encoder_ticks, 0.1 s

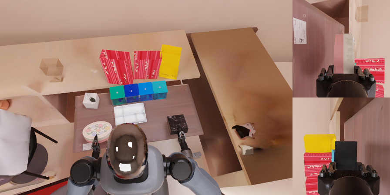R joints -121 45 30 116 128 14 -26, 312 -321 137, 96 10 -26, -26 -3 -97, 55. L joints 129 -71 -30 -130 -108 -17 12, 258 273 156, 93 9 -36, 36 3 93, 53. Camera -105 -47 1399, 48 -3 -88, -4 -100 1
676,2555,2387,3366,3506,2207,1747,55,3517,1238,1711,567,819,1851,2186,53

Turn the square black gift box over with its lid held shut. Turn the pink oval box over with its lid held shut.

772,2580,2327,3292,3492,2196,1747,13,3434,1225,1732,679,819,1872,2250,12
